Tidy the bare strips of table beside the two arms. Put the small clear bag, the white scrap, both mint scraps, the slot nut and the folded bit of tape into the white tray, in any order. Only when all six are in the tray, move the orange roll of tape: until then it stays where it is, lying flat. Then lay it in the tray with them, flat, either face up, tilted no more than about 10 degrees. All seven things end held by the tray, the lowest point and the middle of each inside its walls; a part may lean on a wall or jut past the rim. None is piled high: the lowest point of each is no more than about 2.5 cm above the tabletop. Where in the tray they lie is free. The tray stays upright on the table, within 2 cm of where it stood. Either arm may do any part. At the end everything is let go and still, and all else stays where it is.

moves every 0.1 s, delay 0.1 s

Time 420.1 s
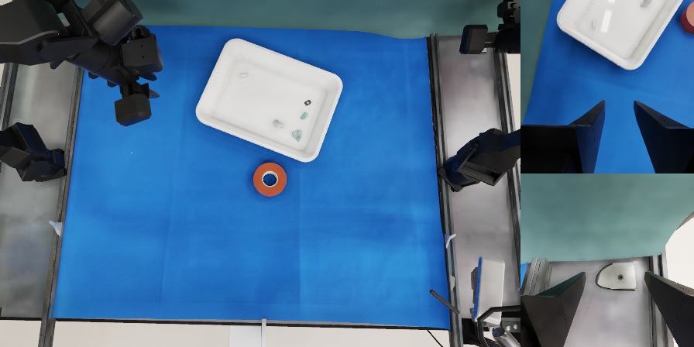C578 R638693378501581559600497503071 L449665328537593504517497402034

R502515500
R501510500
R500506500
R500505500
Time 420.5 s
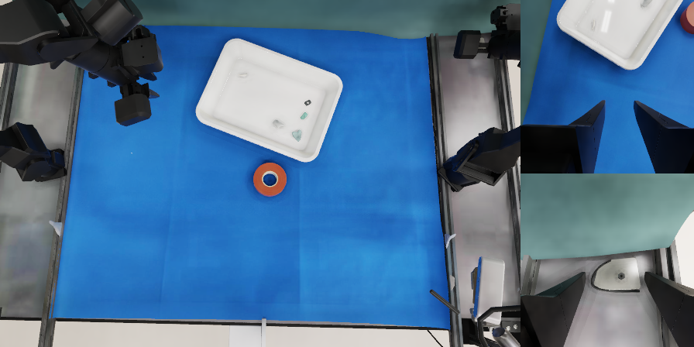C578 R638698378502581559600497500071 L449665328537593504517497402034

R500503500500499500495
R500503499499500500495
R499503499499500500492
R498502500500499500492
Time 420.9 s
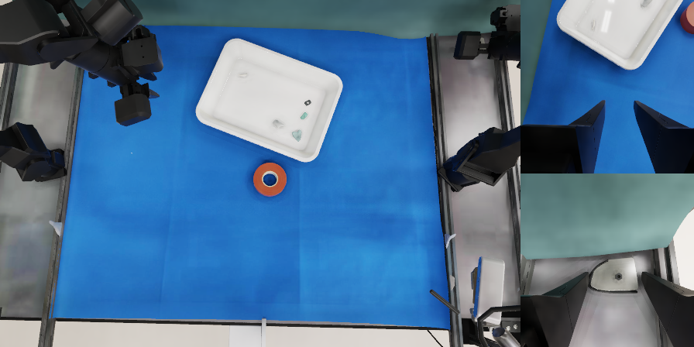C578 R639698379503581559600496500064 L449665328537593504517497402034

R499502500500499500495
R499501499499500500492
R499502498499500501492
R499502499499500501492
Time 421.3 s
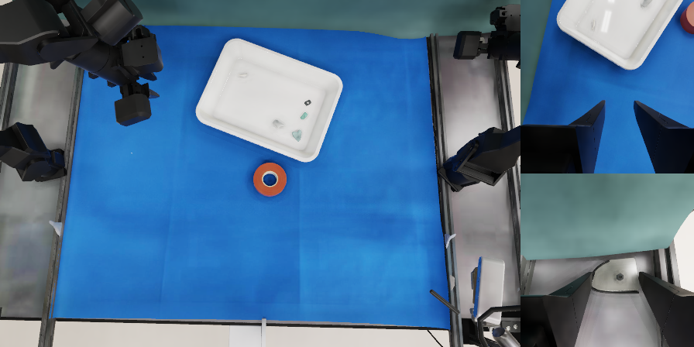C578 R639698379503581559600496501054 L449665328537593504517497402034

R499497499500500500492
R499491499500500500495
R497479499500500500495
R496469500500500500506
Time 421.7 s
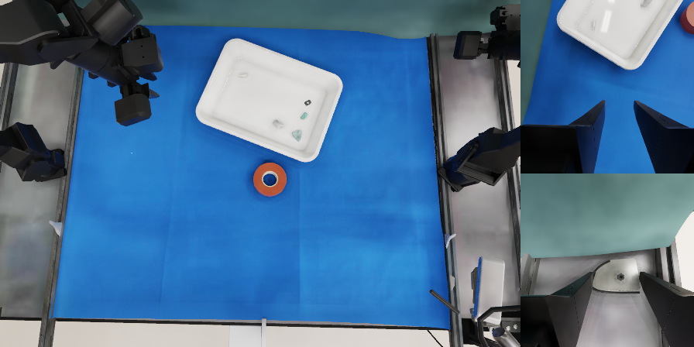C578 R638695378502581558600497501053 L449665328537593504517497402034

R486467496
R477470492
R478480493
R484488495
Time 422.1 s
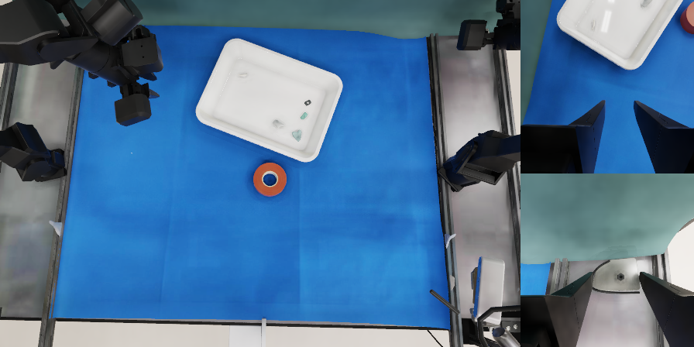C578 R631684376502581558600497501053 L449665328537593504517497402034

R492496498
R497498500
hold
hold
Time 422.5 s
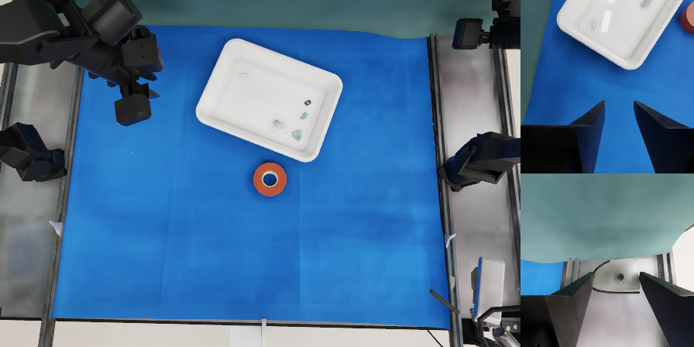C578 R629683376502581558600497501053 L449665328537593504517497402034

hold
R493498497500499500500
R484497495500497501500
R465495489500494502500
R452493484499491503500
R439492480499487503500
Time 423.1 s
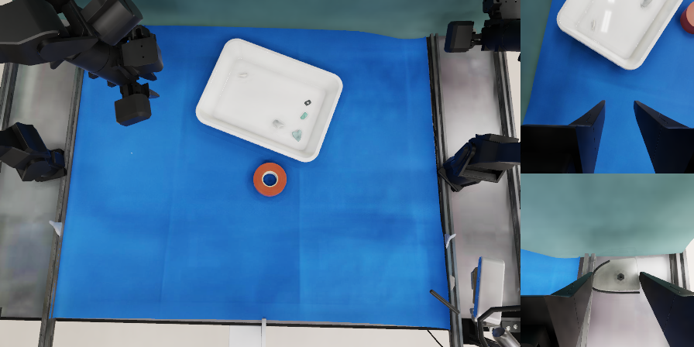C578 R616681371496581558600499509053 L449665328537593504517497402034

R432492478499485502500
R428494476499483501500
R429495476499482500500
R428497476500480500500
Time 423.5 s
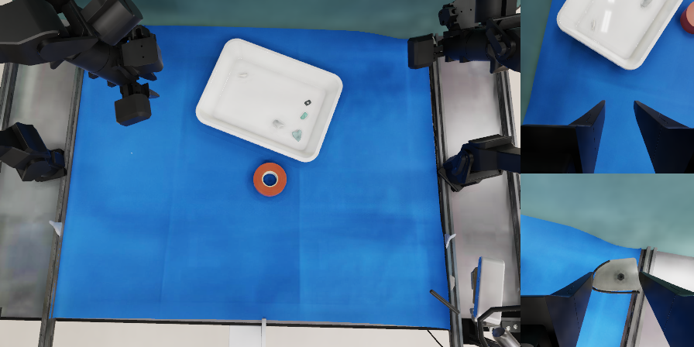C578 R588678361481582554595501532053 L449665328537593504517497402034

R428497477501480499500
R428499477501481499500
R428499477502481498500
R428500477502482498500
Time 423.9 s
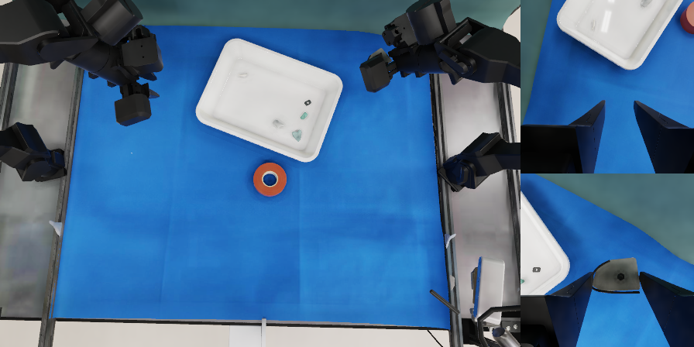C578 R559678351469582548582498557053 L449665328537593504517497402034

R428500477503483498500
R429504477502485499500
R429506477502486500500
R438516480501490501500
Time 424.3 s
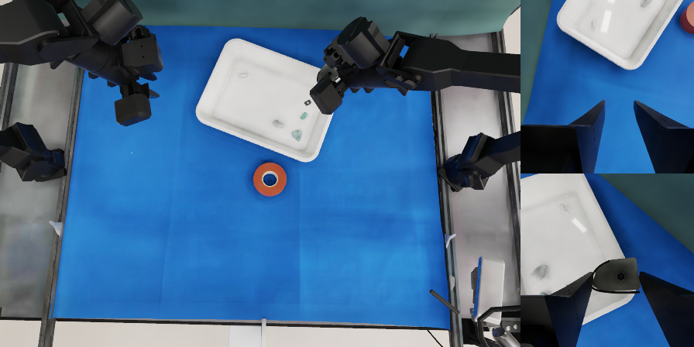C578 R531680341461582542567494574053 L449665328537593504517497402034

R447524483499494501500
R468532490
R484533495
R495527498
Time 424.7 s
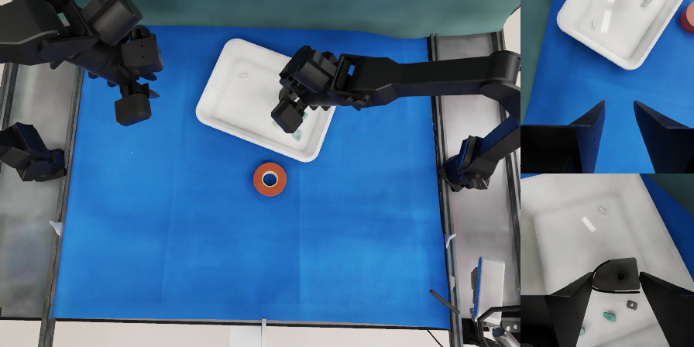C578 R517692336458582539563496577053 L449665328537593504517497402034

R498518500
R500509500500500501515
R500505500500500501515
R500502500500500500508
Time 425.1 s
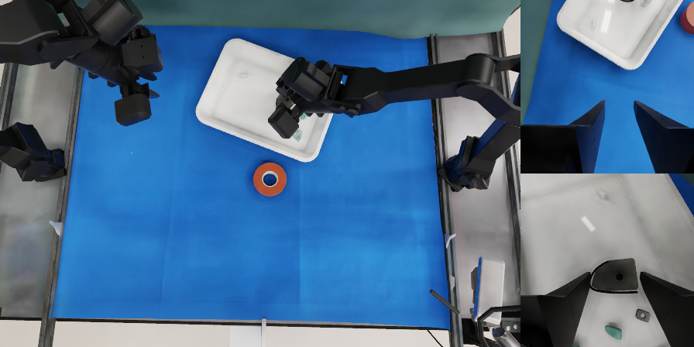C578 R516697336457581539563496577070 L449665328537593504517497402034

hold
hold
hold
R500492500
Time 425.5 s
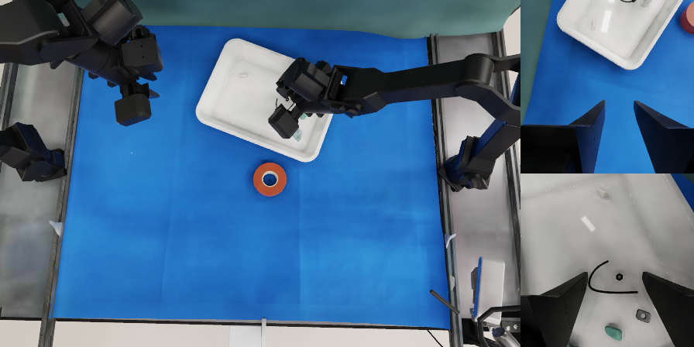C578 R516697336457581539563496577066 L449665328537593504517497402034

R500485500
R498470493500491498500
R497460486501482495500
R494464468501470493507
